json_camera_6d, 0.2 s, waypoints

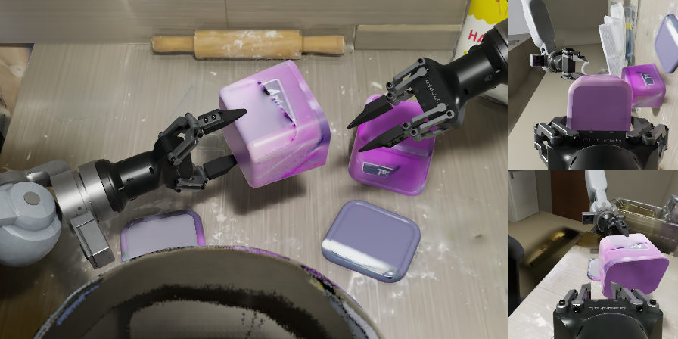R 131 -42 795, -83 46 32, -30 -85 43, 32. L -10 -45 832, 91 -36 22, -1 51 86, 98. Camera 845, -2 -58 -82
{"right": {"position": [0.131, -0.042, 0.795], "rotation": [-0.474, -0.259, -0.842, -0.304, -0.849, 0.432], "gripper": 0.032}, "left": {"position": [-0.010, -0.045, 0.832], "rotation": [0.421, 0.783, -0.458, -0.009, 0.509, 0.861], "gripper": 0.098}}

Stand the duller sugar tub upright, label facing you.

{"right": {"position": [0.128, -0.045, 0.799], "rotation": [-0.472, -0.258, -0.843, -0.309, -0.847, 0.432], "gripper": 0.032}, "left": {"position": [-0.007, -0.048, 0.829], "rotation": [0.405, 0.802, -0.438, 0.056, 0.457, 0.888], "gripper": 0.080}}
